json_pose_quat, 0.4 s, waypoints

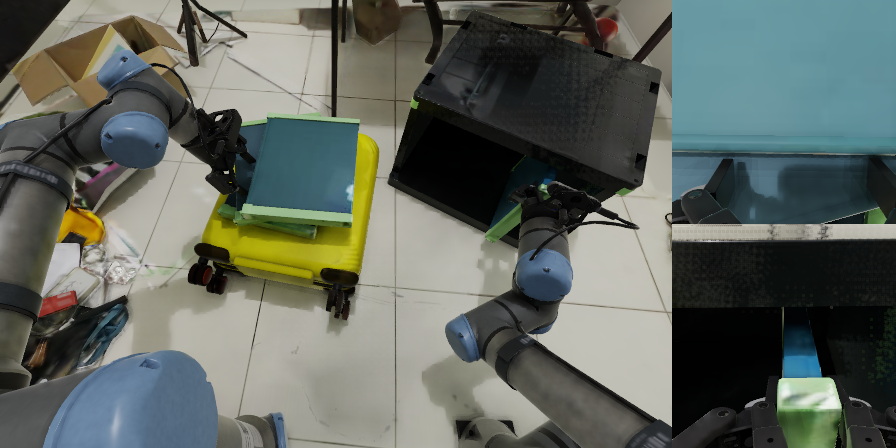R 568 -446 289, 80 -49 -36, -52 -85 0, 34. L 607 254 276, -3 -42 -91, -100 7 0, 88. Camera 207 44 855, 43 0 -90, 0 -100 1
{"right": {"position": [0.568, -0.446, 0.289], "rotation": [0.155, 0.793, -0.224, 0.545], "gripper": 0.034}, "left": {"position": [0.607, 0.254, 0.276], "rotation": [0.157, 0.667, -0.713, 0.149], "gripper": 0.088}}

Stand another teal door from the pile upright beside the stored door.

{"right": {"position": [0.621, -0.479, 0.276], "rotation": [0.161, 0.784, -0.219, 0.559], "gripper": 0.000}, "left": {"position": [0.588, 0.227, 0.277], "rotation": [0.151, 0.688, -0.693, 0.155]}}
